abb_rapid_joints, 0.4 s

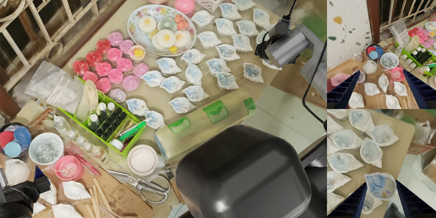R joints -17 -53 8 -75 -38 63 -39, 383 -547 64, 31 -30 -90, -74 -67 -3, 64. L joints -2 28 24 -126 47 74 101, 432 320 255, 77 -22 -60, -25 -97 3, 103. Camera 49 120 1302, 29 -19 -94, -56 -83 0
T_ROB_R: MoveAbsJ [-17.0,-53.3,8.0,-75.0,-38.4,63.4,-38.7], vmax, fine, tool0;
T_ROB_R: g_MoveTo 63.6;
T_ROB_L: MoveAbsJ [-2.0,28.2,23.6,-125.6,47.3,74.0,101.0], vmax, fine, tool0;
T_ROB_L: g_MoveTo 103.4;

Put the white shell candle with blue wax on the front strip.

T_ROB_R: MoveAbsJ [-18.0,-51.6,9.0,-71.6,-37.5,61.1,-39.6], vmax, fine, tool0;
T_ROB_R: g_MoveTo 47.5;
